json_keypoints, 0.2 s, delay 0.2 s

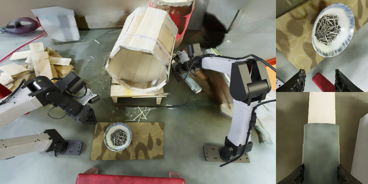R 508 -229 41, 49 26 -83, 50 -86 3, 33. L 92 221 162, -23 -48 -85, -35 -77 53, 37. Camera -85 4 732, 51 4 -86, 4 -100 -2
{"right": {"points": [449.3, -260.2, 141.0, 494.9, -206.6, 40.3, 521.6, -252.2, 41.9]}, "left": {"points": [119.6, 278.2, 263.9, 82.4, 199.0, 176.9, 102.5, 243.2, 146.8]}}

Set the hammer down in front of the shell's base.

{"right": {"points": [454.1, -260.5, 165.1, 515.2, -218.5, 70.2, 525.2, -235.8, 71.0]}, "left": {"points": [119.4, 278.2, 263.7, 81.9, 198.5, 177.1, 102.4, 243.5, 146.4]}}
